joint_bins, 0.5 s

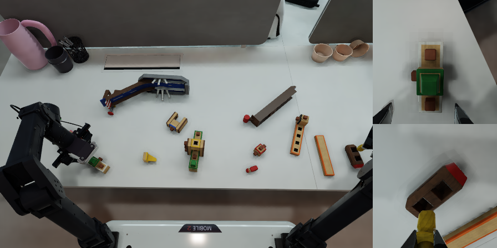R joints -43 122 111 -78 -2 84, 308 -584 93, -1 1 -100, -79 61 2, 17. L joints 25 104 84 -80 11 146, 280 402 93, -13 -25 -96, -87 48 -1, 55. Camera 2 7 865, 46 4 -89, 1 -100 -4

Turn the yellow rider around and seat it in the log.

129 130 132 126 128 201 0 127 128 126 130 128 127 162
